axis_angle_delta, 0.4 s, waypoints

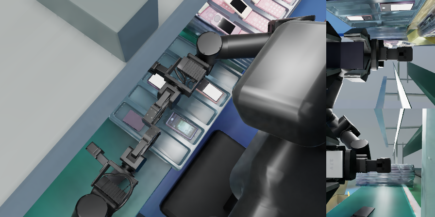R 301 69 172, 0 100 0, 0 0 -100, 58. L 269 86 170, 1 -100 2, 0 2 100, 41. Camera 146 206 944, 18 -24 -95, -80 -60 0

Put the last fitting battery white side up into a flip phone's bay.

right position: 0.0 0.3 0.0; rotation: -0.06 -0.08 -0.99 0.5; gripper: 3.6
left position: 0.0 0.0 0.0; gripper: 3.5
